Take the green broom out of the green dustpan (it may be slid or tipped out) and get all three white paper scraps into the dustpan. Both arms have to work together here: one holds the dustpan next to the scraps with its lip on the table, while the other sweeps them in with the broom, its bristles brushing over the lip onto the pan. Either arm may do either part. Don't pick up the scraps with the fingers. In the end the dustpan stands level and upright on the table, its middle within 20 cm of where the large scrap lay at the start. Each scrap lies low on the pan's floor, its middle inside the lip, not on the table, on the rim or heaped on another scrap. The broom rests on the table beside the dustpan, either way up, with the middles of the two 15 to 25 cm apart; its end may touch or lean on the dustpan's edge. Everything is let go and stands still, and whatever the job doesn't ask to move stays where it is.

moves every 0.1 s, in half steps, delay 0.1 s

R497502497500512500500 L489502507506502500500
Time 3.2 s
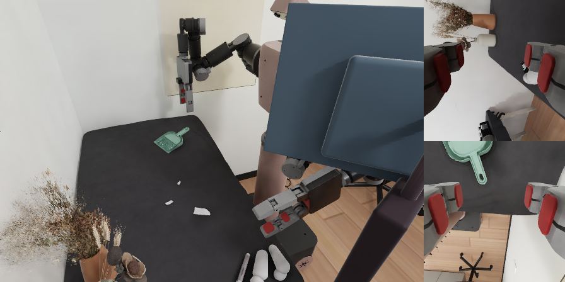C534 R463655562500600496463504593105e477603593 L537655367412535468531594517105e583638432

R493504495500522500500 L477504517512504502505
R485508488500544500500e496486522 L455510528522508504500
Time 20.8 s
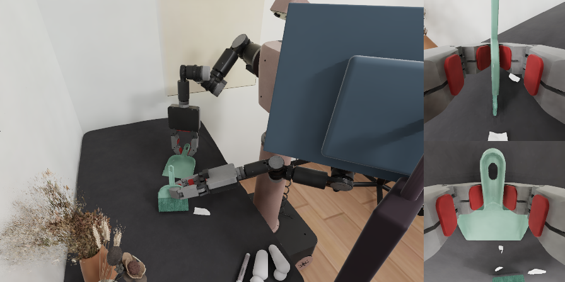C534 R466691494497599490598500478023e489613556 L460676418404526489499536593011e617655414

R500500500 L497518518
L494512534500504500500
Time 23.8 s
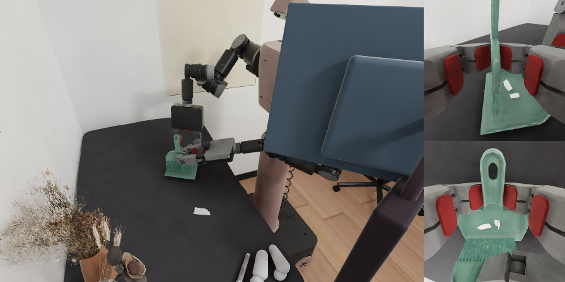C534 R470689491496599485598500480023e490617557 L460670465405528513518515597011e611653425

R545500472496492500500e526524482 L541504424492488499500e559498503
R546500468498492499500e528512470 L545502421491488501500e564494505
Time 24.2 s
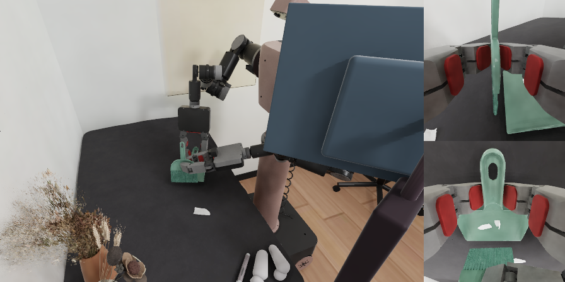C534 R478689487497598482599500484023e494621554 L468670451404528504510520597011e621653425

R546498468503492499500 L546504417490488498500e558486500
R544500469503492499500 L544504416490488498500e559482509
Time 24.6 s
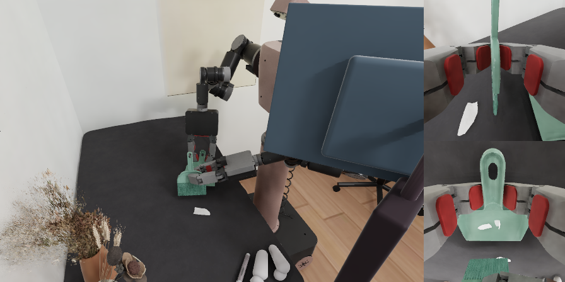C534 R487689480498599484600500490023e498619547 L477670433404528494502527596011e633651424

R522500482509498499500 L545504421491490501500
R515500489509500499500 L542506422489490500500e544482491
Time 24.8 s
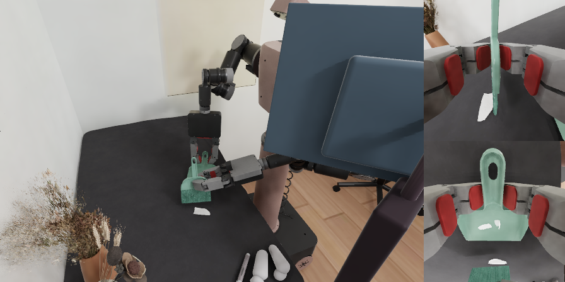C534 R491690477499599488600500492023e500615542 L483671422405527487496531595011e639649421

R509500493 L531512435492492499500e533486493
R507500494504500501500 L524522447494494498500
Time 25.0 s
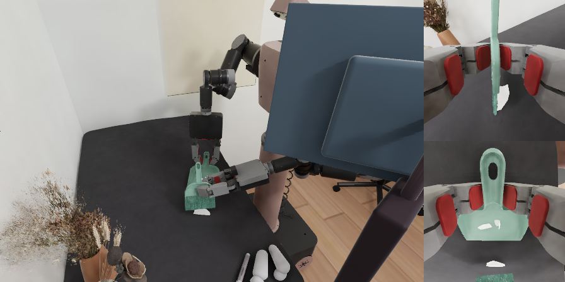C534 R493690476499600491600500492023e501612540 L487671414405526483493535594011e644648419

R505500498 L511518470
L503516486
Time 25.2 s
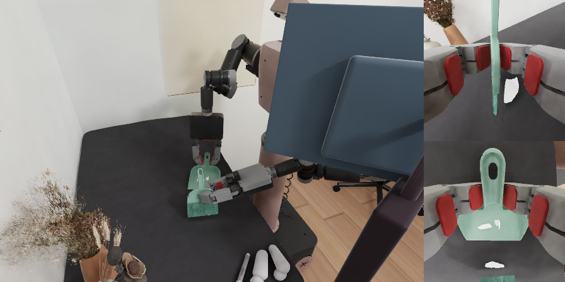C534 R493690476499600492600501492023e502611538 L489673409405526481491535593011e645647417

L500508496
hold
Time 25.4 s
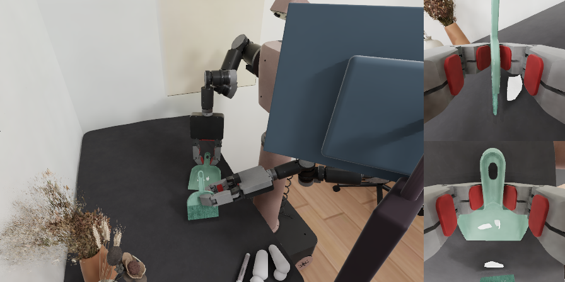C534 R494690475499600492600501492023e502611538 L489674408405526481491536593011e645648415

hold
hold
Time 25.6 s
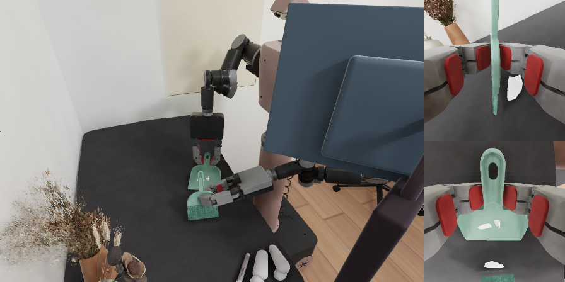C534 R494690475499600492600501492023e502611538 L489674408405526481491536593011e645648415

R498502499 L500506500
R498504499 L500512500
L500518504
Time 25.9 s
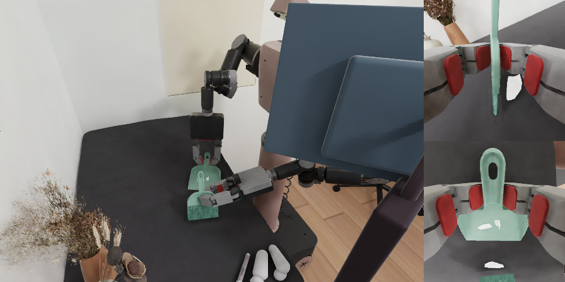C534 R494690476499600492600501492023e502611538 L489675408405526481491536593011e645648415

R500504500501498498500 L498524510
L497520525500502500500
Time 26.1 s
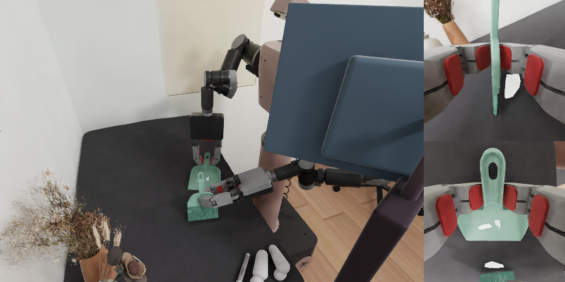C534 R493690475499600492600501492023e502611538 L489677409405526481491535593011e644648413

L499512538500504500500
L498508551500506500500
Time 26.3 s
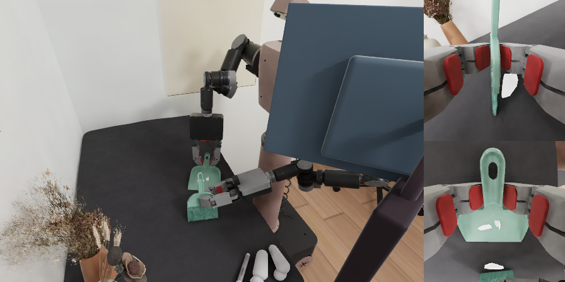C534 R493691476499600493600501493023e502611538 L489679411405526481492537593011e643649413

L497504559502508501500
L498500561502508501500
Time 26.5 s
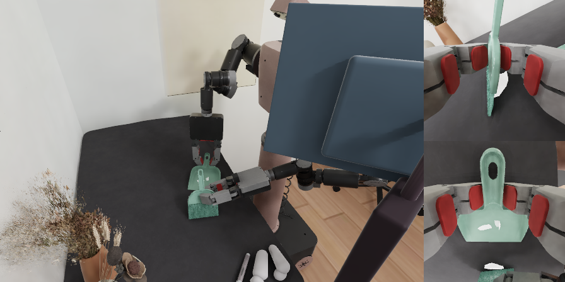C534 R493691476499600493600501493023e502611538 L489680417405526484494537593011e643649413

L499500559e499494532
L501500560500506500500e499494536
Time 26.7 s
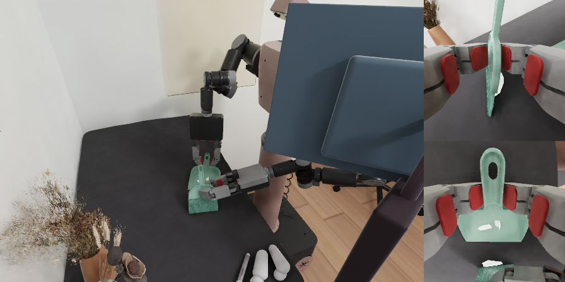C534 R493691476499600493600501493023e502611538 L488680423404525486496537593011e643649415

L501502560501508498500
L502502558500506500500
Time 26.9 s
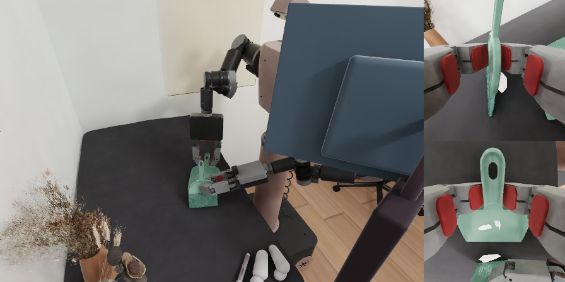C534 R493691476499600493600501493023e502611538 L488680429404526489499537593011e642649419

L502500558502506501500
L503500561502506501500
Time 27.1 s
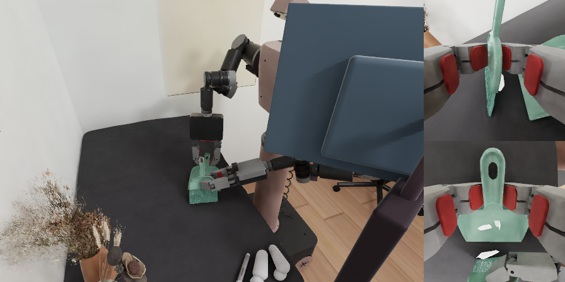C534 R493691476499600493600501493023e502611538 L489680435404526491501538593011e642648420

L504498557503506499500
L504496553
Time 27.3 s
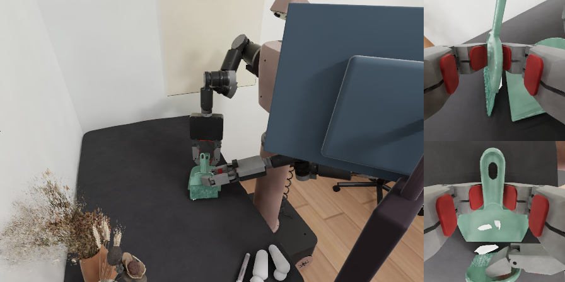C534 R493691476499600493600500493023e502611538 L489680440404525492502537593011e641648421

L503498548
L501488530502502501500
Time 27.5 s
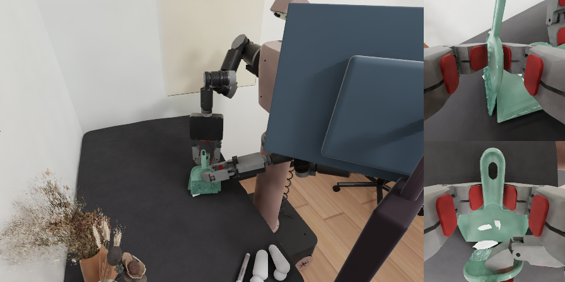C534 R493691476499600493600500493023e502611538 L489679447404526494505537593011e641648424

L501480513
Re493492502 L500474494e517482523
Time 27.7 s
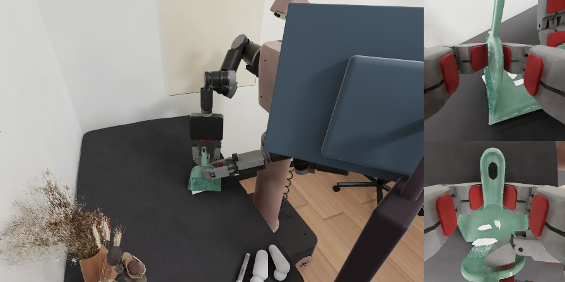C534 R493691476499600493600500493023e502611538 L489679450404526495505537593011e641647426

Re493492502 L499466480e522478527
L500474477
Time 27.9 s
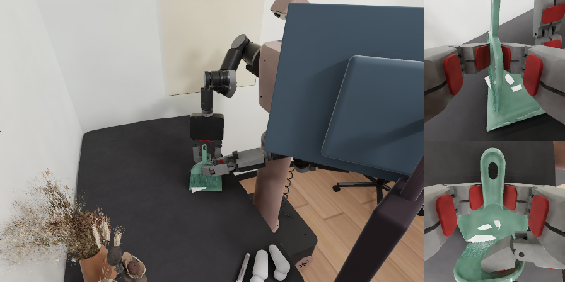C534 R494690475500600492600500493023e502610538 L489675450404526496506536593011e643645429

L499482485
L500492494
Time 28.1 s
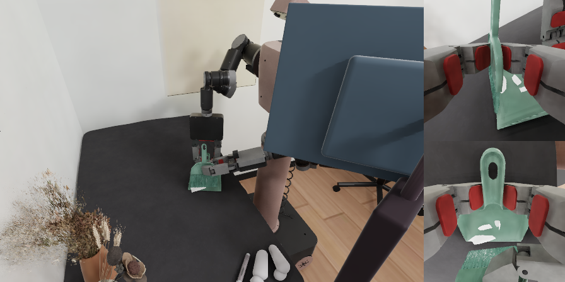C534 R494690475499600492600500493023e501610538 L489673448404526496506536593011e644644430

hold
hold
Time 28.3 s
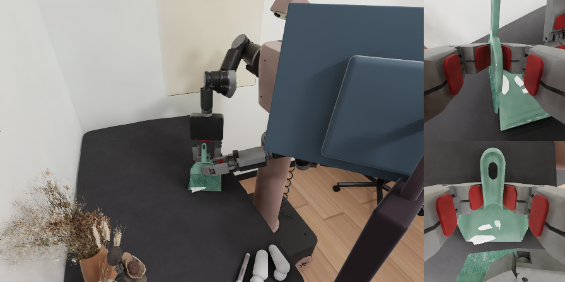C534 R494690475499600492600500493023e501610538 L489672447404526496506536593011e645643431

hold
hold
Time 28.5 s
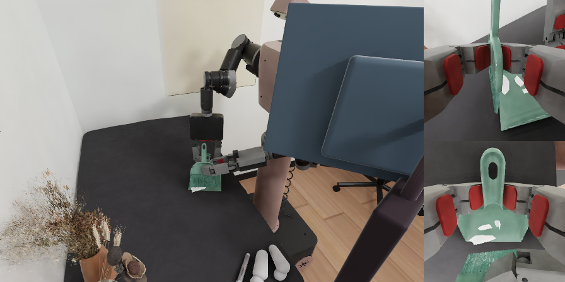C534 R494691475499600492600500493023e501610538 L489672447404526496506536593011e645643431

L498504493
L496506488501502498500
L495514479502504494500
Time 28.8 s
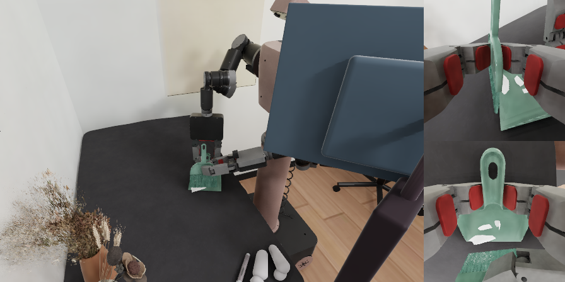C534 R494691475500600492600500493023e501610538 L489672446404526496506536593011e645643431

L493522472505504493500
L495528479504504495500
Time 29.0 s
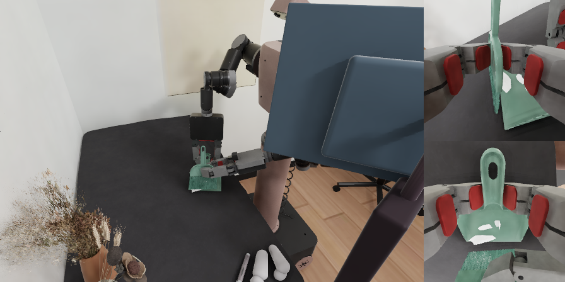C534 R494691475499600492600500493023e501610538 L489674444404529499509535593011e645643432

L497530490503504497500e496516471
L501522509506504500500e494518464
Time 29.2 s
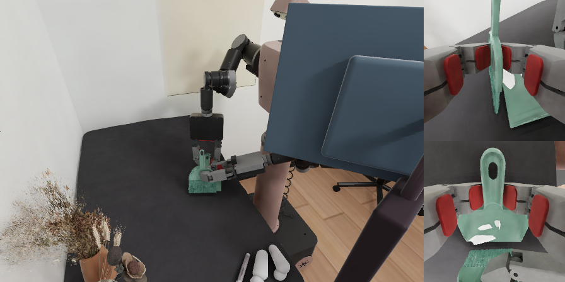C534 R494691475499600492600500493023e501610538 L488677442405530500511533594011e645643432

L501514526508506501500
L503506533511504500500
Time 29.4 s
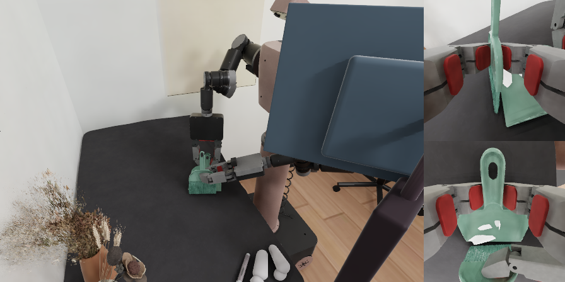C534 R494691475499600492600500493023e501610538 L488678444405530502512530595011e645644428

L504498534520502499500
L504490529517500500500
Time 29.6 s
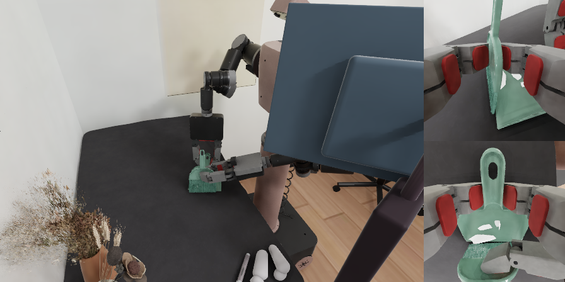C534 R494691475499600492600500493023e501610538 L488679447405530505513526596011e644645428

L501484520513498499500
L500474506504494500500
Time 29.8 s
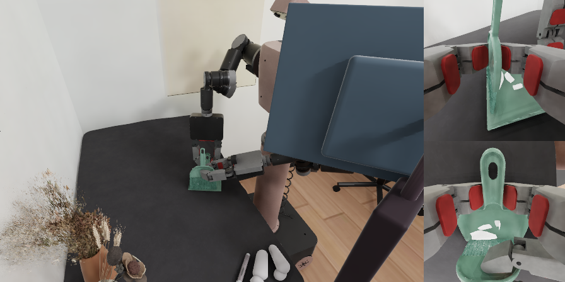C534 R494691475499600492600500493023e501610538 L488678450405530507513521597011e645644429

L498468489496490500500e501484532
L498474489494492500500e498490523
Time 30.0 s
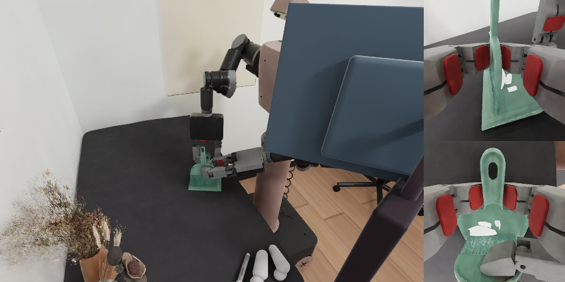C534 R494691475499600492600500493023e501610538 L489675450405530505511520597011e645642432

L499480491496494500500
L500490496
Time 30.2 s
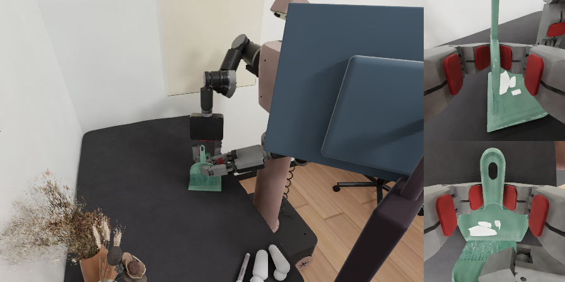C534 R494691475499600492600500493023e501610538 L489673449405530502509522597011e645642434

hold
hold
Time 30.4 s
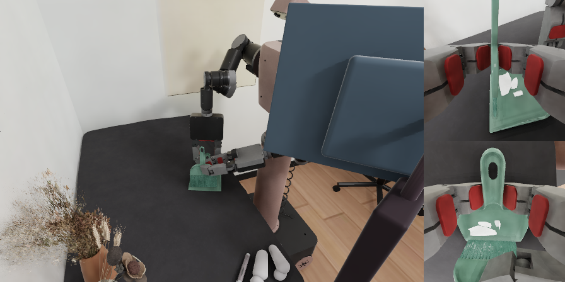C534 R494691475499600492600500493023e501610538 L488672449405530500508523597011e645641435

hold
L489498496496504499500
L479496494493510497500
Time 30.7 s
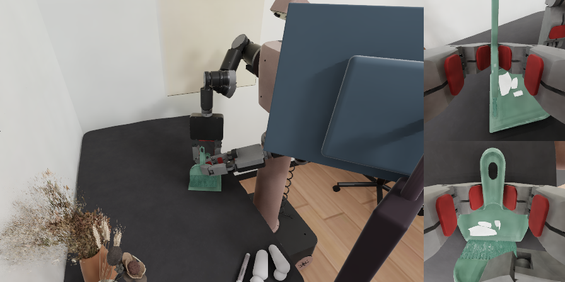C534 R494691475499600492600500493023e501610538 L488672449405530501509524597011e645641436

L467496485488512498500
L459494485485516499500e449562430
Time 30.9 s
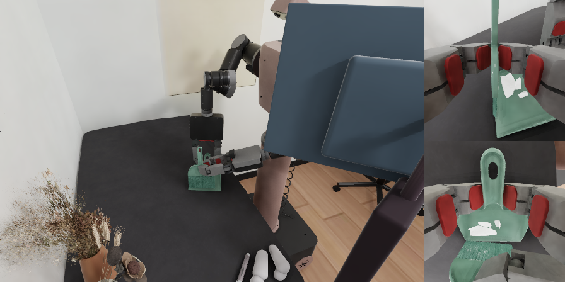C534 R494691475499600492600500493023e501610538 L485672447405532503513529595011e643641438

R501500498 L451490488482522497500e424584384
R501500496496500500500 L445488488473528498500
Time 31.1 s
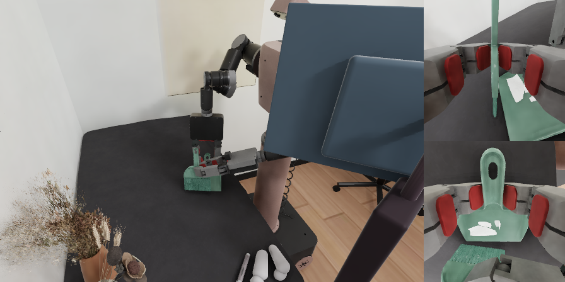C534 R494691475499600492600500493023e501610538 L481672445406533507519534592011e637647430

R499502491493496502500 L441492486462532499500
R497506486494492500500 L441500482454534498500
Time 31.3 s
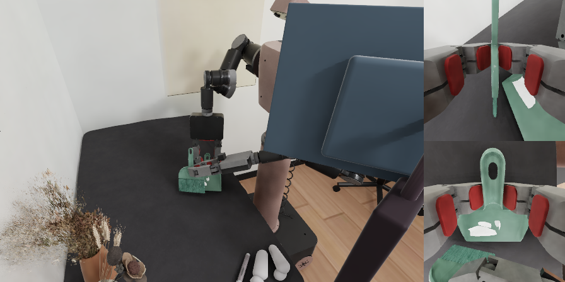C534 R494690474499599490600500493023e501611539 L475672443408536514530544585011e626654417

R495504479494490500500 L448506485452534497500
R495502474496488500500 L455512483448532497500e401492422
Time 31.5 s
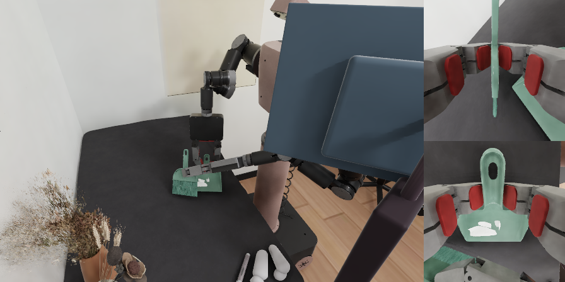C534 R493691472499599488600501497023e500612540 L469673442410540519541557571011e614656404

R493504478498490499500 L458516486448532496500e411482447
R495504479500492500500 L459516485450532496500
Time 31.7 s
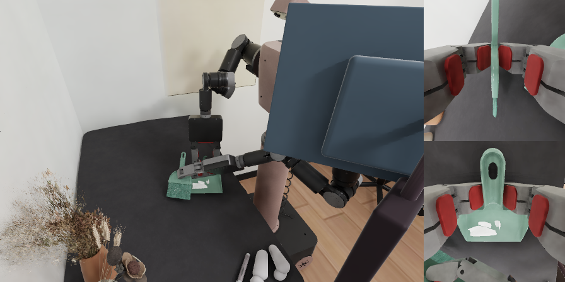C534 R492692470500599487600501501023e500611540 L465675440414546521550569553011e603655395

R497504484 L457516484449532498500
R500504489500496500500 L460518483448532497500e417462471
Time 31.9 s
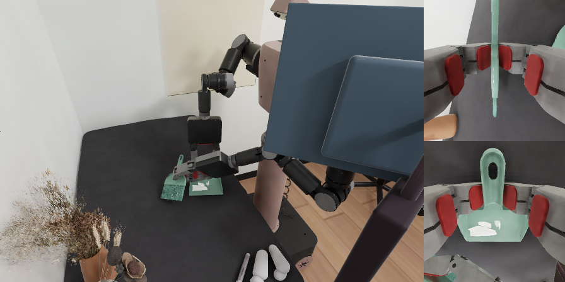C534 R492692468500599487600501504023e501609538 L461677439417551522556576533011e593652389

R502504494 L460516483448532497500e424462493
R501502498e499494497 L475506493473516498500e455476496
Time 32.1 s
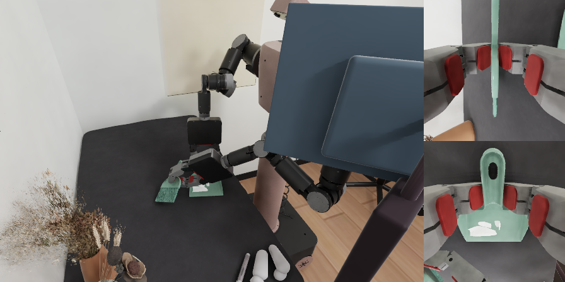C534 R492693467500599487600501505023e501608538 L457680437421557521560580509011e585648386

R500502500 L475506493473516498500
L466518489456526496500
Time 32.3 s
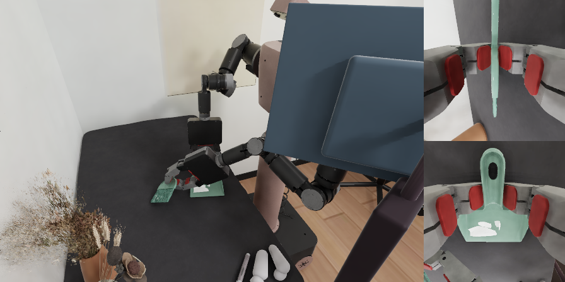C534 R492692467501599486600500505023e501608538 L454681436423560520561579496011e579644385

L459516485450530496500e436458510
L470518489461524496500e460478528
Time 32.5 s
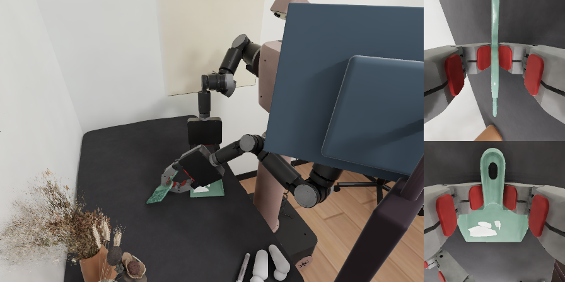C534 R492692467501599486600500506023e501608538 L451684434426565517560576476011e573640384

L478518496475516497500
L486514497487508500500
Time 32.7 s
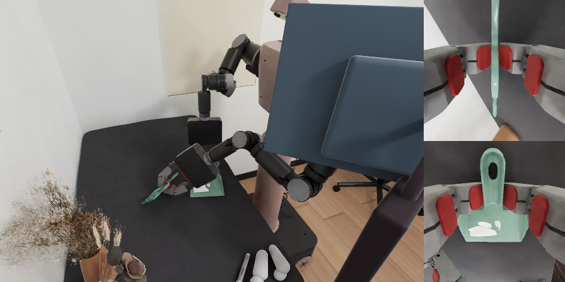C534 R492692467501599486600500506023e501608538 L448686433428568514559571461011e569638387

L494510498e507514526
L500506500e512516526
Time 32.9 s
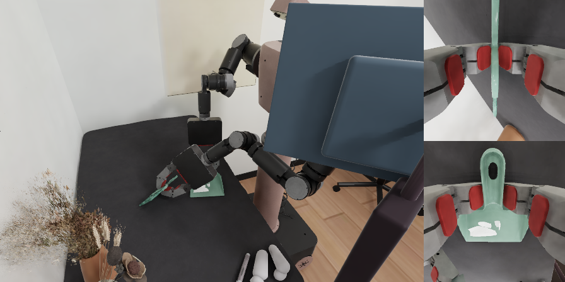C534 R492692467501599486600500506023e501608538 L447687433429569514558569457011e568637388

hold
hold
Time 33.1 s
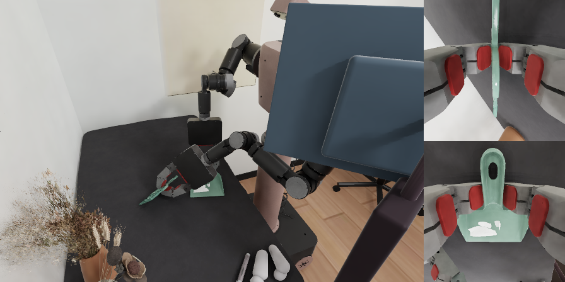C534 R492692467501599486600500506023e501608538 L447688434429569514558569457011e569639390

hold
R500500500502500501509 L501500498498500499508
